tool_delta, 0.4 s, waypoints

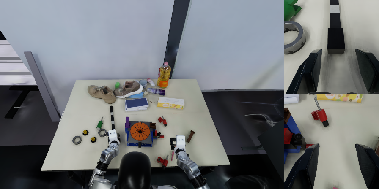R 235 859 384, -3 45 89, 100 0 3, 47. L -162 956 457, -17 51 84, 98 -2 21, 45. Camera 987, 2 75 66, 100 -3 0

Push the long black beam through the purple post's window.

R500499500500501500501 L483485528504493503501
